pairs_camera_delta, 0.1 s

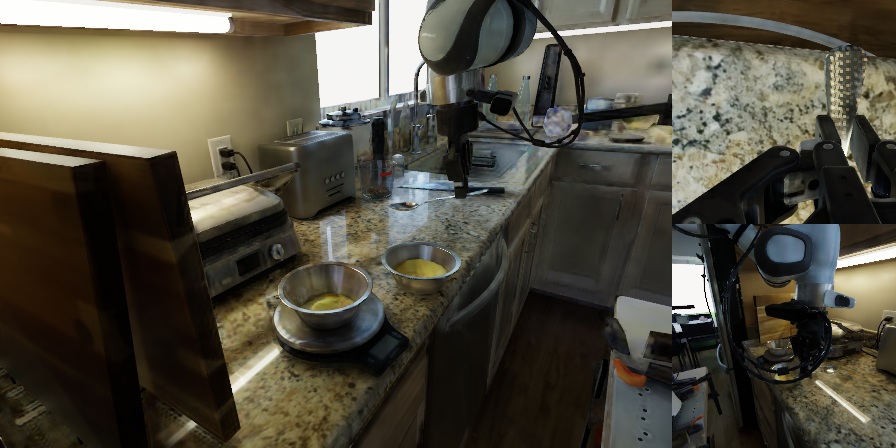R 248 -66 721, 19 92 34, -50 38 -77, 15. Camera 374, -6 -92 -39

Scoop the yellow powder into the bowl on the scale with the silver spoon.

position x=-4 y=-13 z=-83 rotation rx=-6.8 ry=+7.0 rz=-8.9 grip=-15
